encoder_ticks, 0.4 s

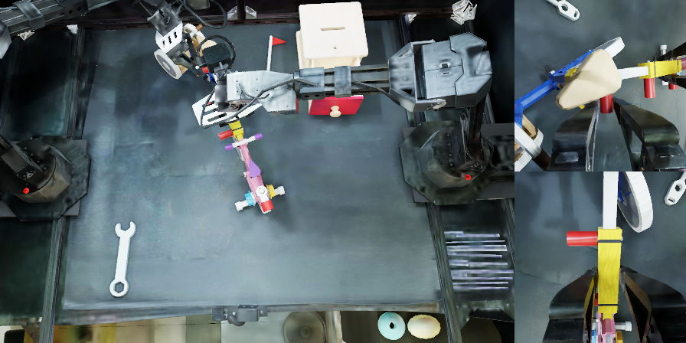R joints -5 24 -12 -16 70 70, 93 23 124, 28 12 -95, 35 -94 -2, 21. L joints 46 9 14 -42 64 41, 202 95 136, -32 -53 -79, -84 -22 50, 13. Camera -290 -27 914, 30 0 -95, -3 -100 -1
1987,2316,1910,1861,2847,2847,21,2572,2153,2205,1575,2771,2519,13

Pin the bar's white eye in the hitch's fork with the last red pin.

1990,2315,1912,1860,2844,2842,0,2572,2154,2205,1574,2767,2519,30
